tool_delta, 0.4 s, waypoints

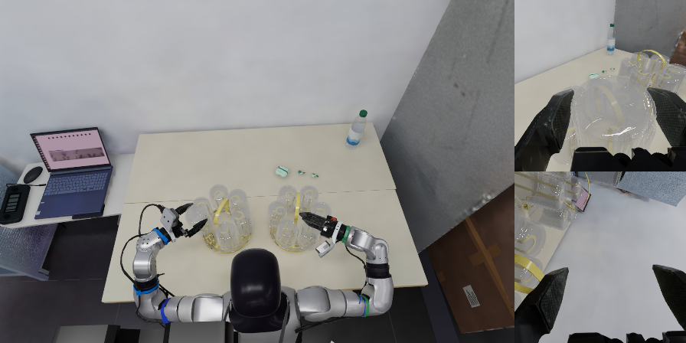R 121 824 373, -88 8 46, -21 -95 -25, 81. L -214 840 399, 72 15 67, 68 -1 -73, 70. Camera 1128, -2 83 55, 100 3 0

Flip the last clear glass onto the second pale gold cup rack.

R500500500500500500501 L493492498504497499485
